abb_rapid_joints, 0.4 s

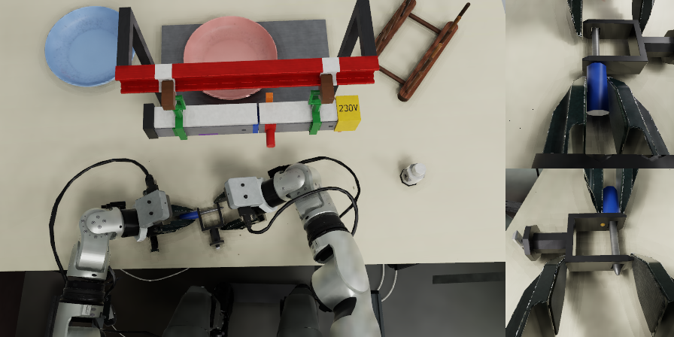R joints -62 -12 40 66 13 -15 77, 285 40 13, -27 82 -50, 96 28 -5, 47. L joints -21 35 -5 11 -8 11 -72, 280 103 11, 21 -85 -49, -96 -27 7, 14. Camera 136 -21 830, 28 1 -96, 2 -100 0
T_ROB_R: MoveAbsJ [-61.9,-12.4,40.1,65.6,12.9,-15.4,76.8], vmax, fine, tool0;
T_ROB_R: g_MoveTo 46.6;
T_ROB_L: MoveAbsJ [-21.2,35.4,-5.4,10.9,-8.2,10.5,-72.2], vmax, fine, tool0;
T_ROB_L: g_MoveTo 14.0;

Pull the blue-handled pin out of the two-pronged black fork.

T_ROB_R: MoveAbsJ [-61.9,-12.3,40.0,66.1,13.1,-15.6,76.9], vmax, fine, tool0;
T_ROB_R: g_MoveTo 2.3;
T_ROB_L: MoveAbsJ [-20.7,36.3,-4.7,11.4,-8.8,9.6,-73.1], vmax, fine, tool0;
T_ROB_L: g_MoveTo 0.0;
